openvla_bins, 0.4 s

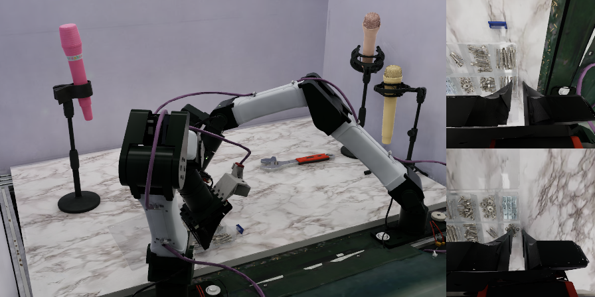R -93 135 1328, -52 85 4, -46 -32 83, 20. L -40 206 1160, 40 75 52, 44 34 -83, 22. Camera 671, 0 -92 -39

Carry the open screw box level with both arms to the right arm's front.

128 127 127 127 128 128 0 128 128 128 128 128 128 0
